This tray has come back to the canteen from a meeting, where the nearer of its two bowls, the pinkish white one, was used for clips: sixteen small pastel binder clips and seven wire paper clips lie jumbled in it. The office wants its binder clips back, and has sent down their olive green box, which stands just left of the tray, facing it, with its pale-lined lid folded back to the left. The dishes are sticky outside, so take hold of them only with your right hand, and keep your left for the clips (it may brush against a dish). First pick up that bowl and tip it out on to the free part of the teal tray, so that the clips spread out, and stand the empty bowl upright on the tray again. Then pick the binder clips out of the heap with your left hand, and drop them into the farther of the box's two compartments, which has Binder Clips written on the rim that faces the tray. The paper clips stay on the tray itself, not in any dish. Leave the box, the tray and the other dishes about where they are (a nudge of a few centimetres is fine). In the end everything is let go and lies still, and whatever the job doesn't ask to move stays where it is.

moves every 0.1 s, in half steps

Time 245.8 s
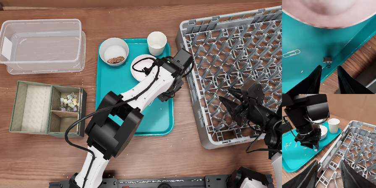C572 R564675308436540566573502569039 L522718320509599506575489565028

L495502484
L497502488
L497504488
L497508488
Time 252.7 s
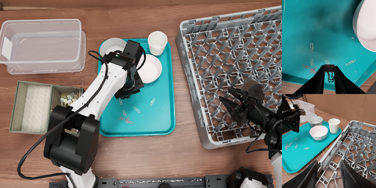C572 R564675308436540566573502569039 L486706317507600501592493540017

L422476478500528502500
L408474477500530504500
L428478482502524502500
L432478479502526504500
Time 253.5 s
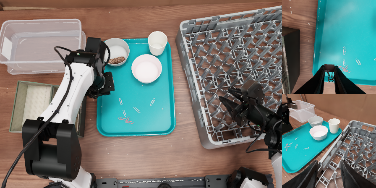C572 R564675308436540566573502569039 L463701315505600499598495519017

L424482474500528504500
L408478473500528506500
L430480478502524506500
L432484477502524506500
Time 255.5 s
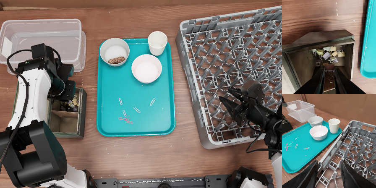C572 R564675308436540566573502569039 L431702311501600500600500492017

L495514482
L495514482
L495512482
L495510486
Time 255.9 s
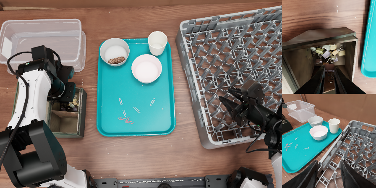C572 R564675308436540566573502569039 L431703309501600499600499492017

L497504492
hold
hold
hold
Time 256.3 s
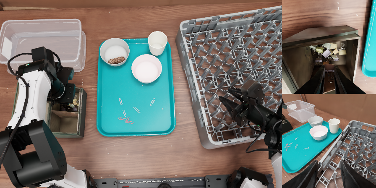C572 R564675308436540566573502569039 L431704309501600498600499492017

hold
L500498500500500502529
L500498500500500500529
L500498500500500500515
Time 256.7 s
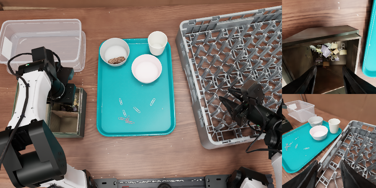C572 R564675308436540566573502569039 L431704309500600498600499492045

hold
hold
hold
L500484502
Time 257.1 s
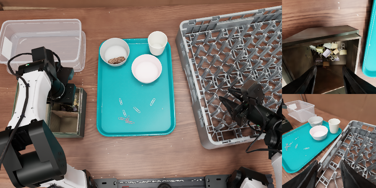C572 R564675308436540566573502569039 L431704309500600498600499492045

L500472502
L504438502502504502500
L507404509506510502500
L526394502512522503500
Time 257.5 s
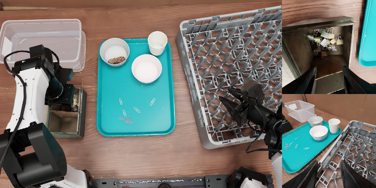C572 R564675308436540566573502569039 L432697305502600492600497491045

L546398492516534503500
L564426477514540503500
L564450477512540501500
L556472475506532502500
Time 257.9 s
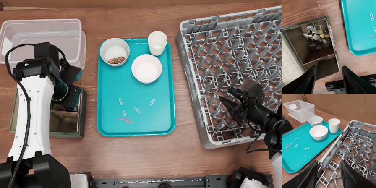C572 R564675308436540566573502569039 L440686302499600499596501473045

L550490468500526500500
L542494471500520500500
L536492473500516500500
L530490480500514500500
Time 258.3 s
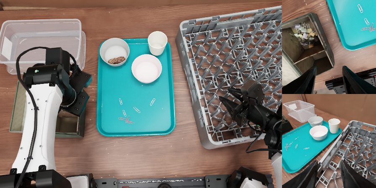C572 R564675308436540566573502569039 L446685298499600499593500463045

L527494482500512500500
L523496482500510500500
L523494482500510500500
L523492484500510500500
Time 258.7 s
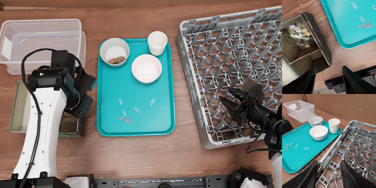C572 R564675308436540566573502569039 L449685296499600499591500459045

L523494484500510500500
L517496487500508500500
L511496489
L509496493
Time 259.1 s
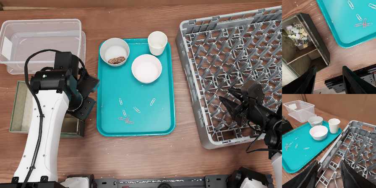C572 R564675308436540566573502569039 L451685295499600499590500457045

L507496493
L507496493
L507496493
L506496496
L504498498
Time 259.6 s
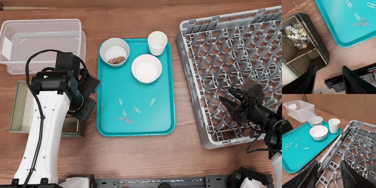C572 R564675308436540566573502569039 L451684294499600499590500456045

hold
hold
hold
hold
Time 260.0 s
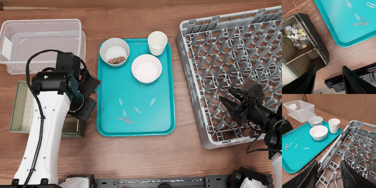C572 R564675308436540566573502569039 L452684294499600499590500456045

hold
hold
hold
hold
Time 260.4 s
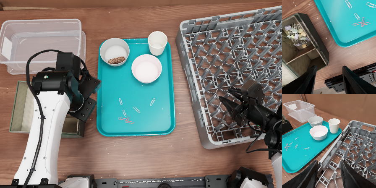C572 R564675308436540566573502569039 L452684294499600499590500456045

hold
hold
hold
hold
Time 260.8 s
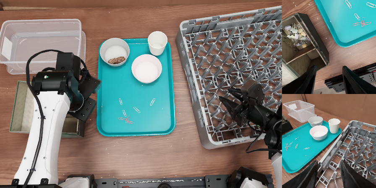C572 R564675308436540566573502569039 L452684294499600499590500456045

done
